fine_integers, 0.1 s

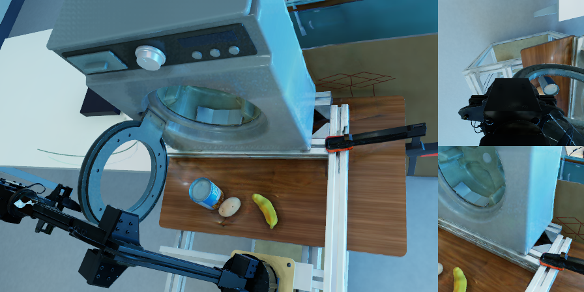R 61 347 278, -3 -11 -99, 98 -20 -1, 23. Camera 7 -250 812, 33 45 -83, 18 -90 -41
6145,34724,27760,23746,19492,-1423,2310

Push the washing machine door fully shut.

6958,33326,25543,23324,19527,-1762,2416
